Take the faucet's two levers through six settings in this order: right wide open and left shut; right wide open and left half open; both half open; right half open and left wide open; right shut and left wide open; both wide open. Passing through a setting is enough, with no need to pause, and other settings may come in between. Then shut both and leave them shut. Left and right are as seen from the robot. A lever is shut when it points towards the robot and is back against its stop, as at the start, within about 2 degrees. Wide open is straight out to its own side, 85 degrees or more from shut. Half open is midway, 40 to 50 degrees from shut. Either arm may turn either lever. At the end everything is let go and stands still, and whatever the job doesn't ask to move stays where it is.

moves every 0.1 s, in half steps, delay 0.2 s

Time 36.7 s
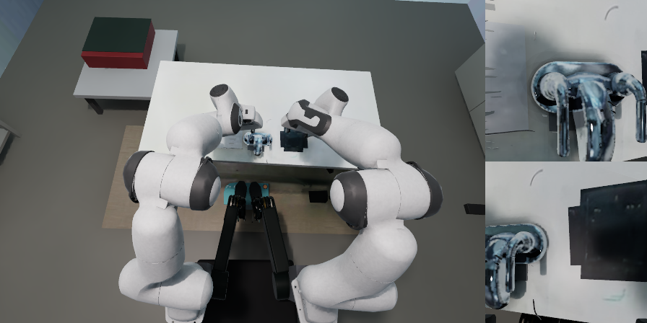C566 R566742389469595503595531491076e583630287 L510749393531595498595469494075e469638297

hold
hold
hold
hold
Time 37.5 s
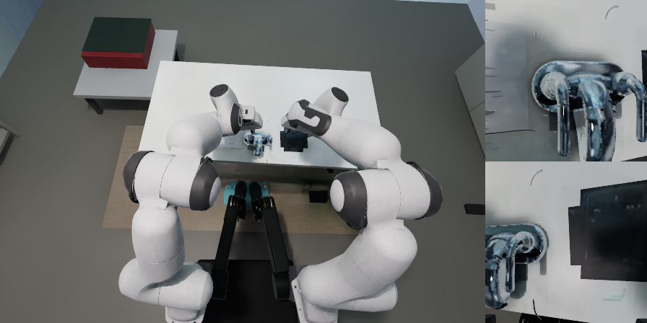C566 R566742389469595503595531491076e583630287 L510749393531595498595469494075e469638297

hold
hold
hold
hold
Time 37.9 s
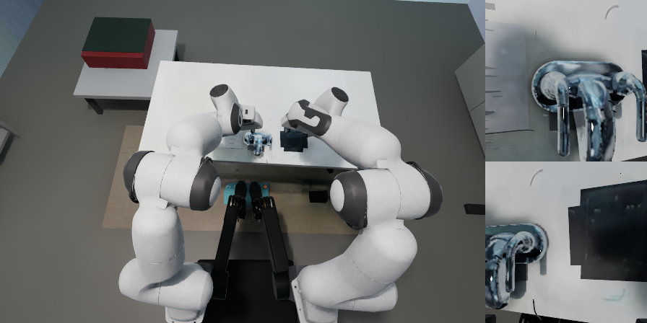C566 R566742389469595503595531491076e583630287 L510749393531595498595469494075e469638297

done
